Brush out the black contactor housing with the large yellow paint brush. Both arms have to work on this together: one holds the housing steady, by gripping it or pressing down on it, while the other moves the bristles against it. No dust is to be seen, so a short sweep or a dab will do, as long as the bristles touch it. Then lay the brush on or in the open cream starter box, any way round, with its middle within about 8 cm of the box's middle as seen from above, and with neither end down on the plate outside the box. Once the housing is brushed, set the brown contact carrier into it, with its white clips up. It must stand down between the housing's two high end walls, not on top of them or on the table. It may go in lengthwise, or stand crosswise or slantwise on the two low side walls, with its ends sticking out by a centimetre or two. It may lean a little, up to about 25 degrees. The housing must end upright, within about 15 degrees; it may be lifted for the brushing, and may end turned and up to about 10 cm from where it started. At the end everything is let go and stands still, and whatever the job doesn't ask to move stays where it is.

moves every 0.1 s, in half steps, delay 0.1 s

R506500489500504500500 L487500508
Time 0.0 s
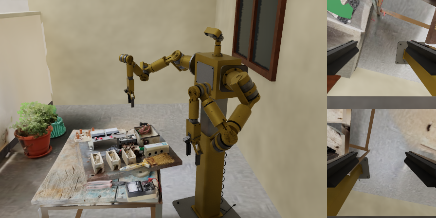C519 R436691799500600500466500594091e461638844 L539690580502600500465500594092e574642556

R513500481499506502500 L469500515499498502500
R527500459499512504489 L439502534498496506490e468476508
R537500443501520504489e497500467 L415502548497496508490e450468516
R548502426500522506481e495498454 L404500549495496509485
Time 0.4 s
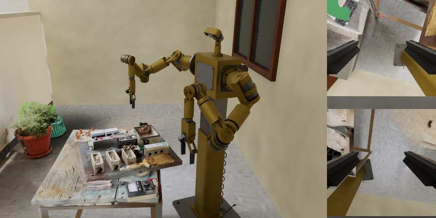C519 R440691793499600500476500597085e462640839 L530690586500600500463500593086e569640558

R549500422499522508488 L396500559495496509492
R554500413497522508482 L395502562497496508488
R558500410497524508488 L394502564497496509493e434476553
R558500410500524506481e510498412 L395500562497496509488e437474556
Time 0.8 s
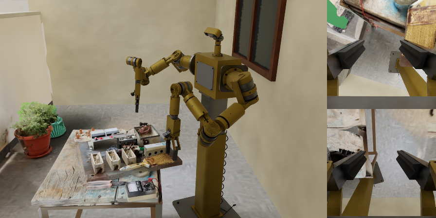C519 R450692777493600501497499600062e463642825 L508691598494600497459500591070e555637568

R558500410498524506488e511490417 L396500560497496509492
R547498423499520508485 L402500561497496508489
R546500429500516506491 L408500556495496507494
R535498449499512502492e508486454 L433498540496496505494
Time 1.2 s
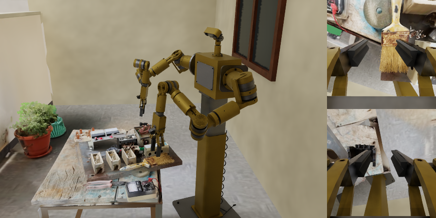C519 R461693760488599502516500599041e466643808 L486692610488599494455500590056e544632580

R525498466497506501500e497478480 L458498528
R506496489 L478498513
R501496498 L494496504
hold
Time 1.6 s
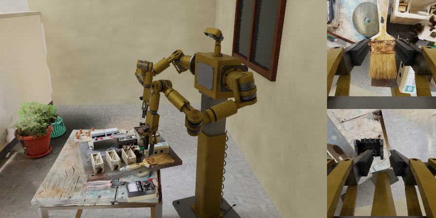C519 R465693754487599502521500598036e467641803 L479692615487599493455500589053e539629587

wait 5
R498506499 L493510495
R497514501 L486520493
R494528504 L478534490
R492538506e486494533 L471546487
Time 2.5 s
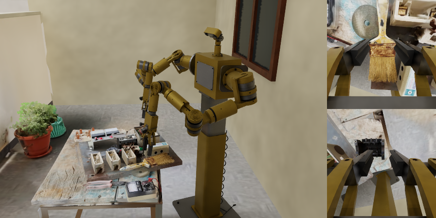C519 R464694754487599501521501598036e467641804 L476695614486599493455500589053e539629588

R491544507e485492537 L473546486
R483544511 L479544486
R493540508 L488540492
R497534508 L493538495
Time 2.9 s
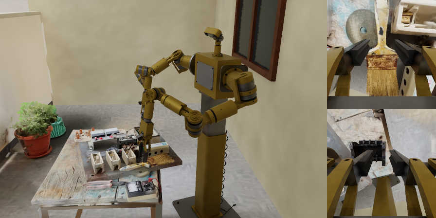C519 R462703754487599501521502598036e466642810 L470704611486599493455500589053e539631589

R499526504 L497532497
R499520504 L501528498
R499514504e495494509 L498520499
R499510502e494492506 L497512497
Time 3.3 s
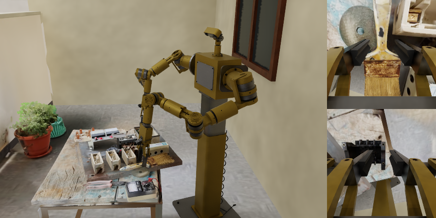C519 R462708755487599502521501598036e466644812 L469710611486599493454500589053e540634590

R495502502502498501465 L499506497499500502460
R499500502502500501465 L500502500499500502460
R500500500500500500478 L501502503500500500460
R500500500500500500492 L501500498500500500472
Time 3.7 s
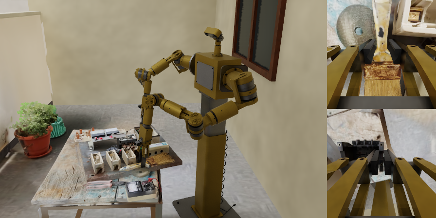C519 R462709755487599502520500598010e466643813 L469711611486599493455500589028e540635590

R499500502500500500492 L500500500500500500472
R500500500500500500492 L501500498500500500472
R500484500 L502486501
R501470498 L504472501
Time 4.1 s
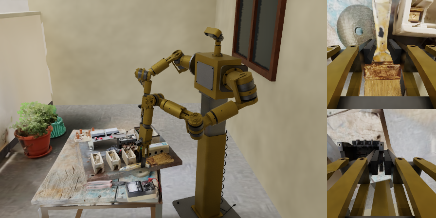C519 R462709755487599503520500598010e465643812 L469711611486599493455500589028e540634590

R500442494 L506444502
R501420492 L509424505
R498412487 L506416506
R498412487e477432475 L506416506
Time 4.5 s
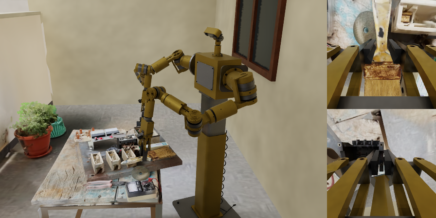C519 R463696755487599504520499598010e463637808 L472699612486599493455501589028e539630589

R498432489e479438486 L502436505
R494452494 L499456504
R497478497 L499478502
R499494497 L499494502
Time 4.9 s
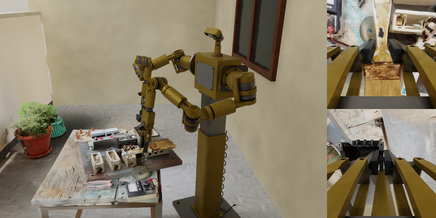C519 R463684754487599503520500598010e460627804 L473688612486599493455500589028e537624589

hold
hold
hold
R507498481500496500492 L503488510500488500490
R514496460500490500492 L503478520497476501490
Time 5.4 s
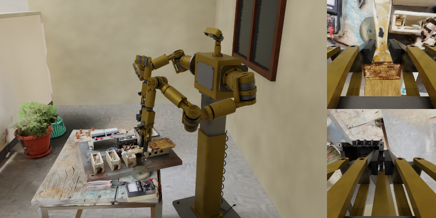C519 R463684753487599503520500598010e461626802 L473687612486599492453500588028e536623590

R530492422500480500492 L505458544495458502490
R541488391500474500492e526460420 L511440563494440504490
R550484378498470499492e536452411 L509430577494436506490
R547482374500468500492 L509428582494434506490
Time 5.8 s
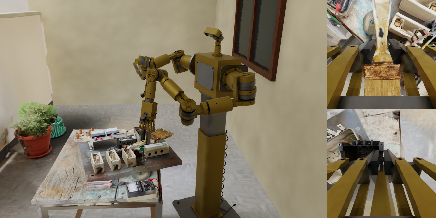C519 R468682735487599501506500600010e465621790 L476677622489598484422501562028e531617602

R551484374500468500492 L511432582494438506490
R553486381500472500492 L512436581494444504490
R540488412500478500492 L510464574495464502490
R528492444500486500492 L509488569497480503490
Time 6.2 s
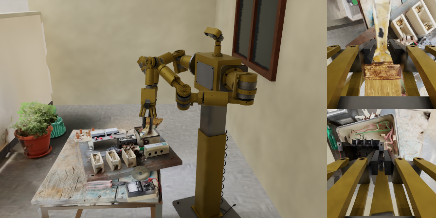C519 R478679710487599498483500599010e476613773 L478665638496597476402501520028e528605624

R512496472 L508504550499490502490
R505498493 L506508532e503484516
L504506514e501486503
L497498497
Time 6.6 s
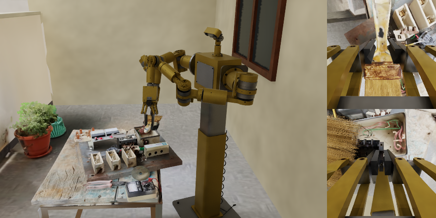C519 R480679705487599497479500598010e480610768 L480666648496597475401500514028e529602632

hold
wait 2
L501508504
L502516511
L504526514
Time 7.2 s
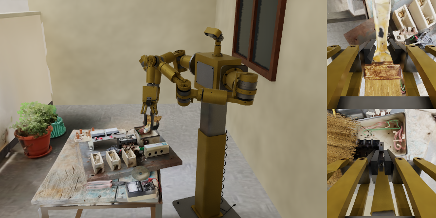C519 R480679705487599497479500598010e480610768 L480667648497597475401500513028e529602633

L503530516
L502526507e499502496
L501520498e498498487
L495506477
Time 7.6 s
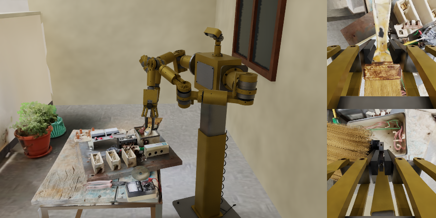C519 R480679705487599497479500598010e480610768 L480672651496597475401500514028e529604633

L497500473
L495498473
L496498471
L496498475
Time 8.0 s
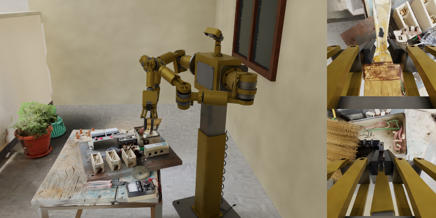C519 R480679705487599497479500598010e480610768 L479672646496597474401500514028e528604628

L498498482e499488480
L499500491e498488487
L496498492
hold
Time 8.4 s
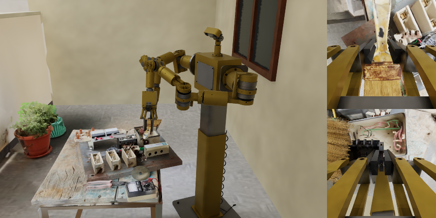C519 R480679705487599497479500598010e479610769 L479672643497597474401500514028e528603625

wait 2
R493500508500488500492 L499496496
R486502516500478500492 L500490494
R470506532500458500492 L499484491500504500490
R457506544500440500492 L498480489500510500490
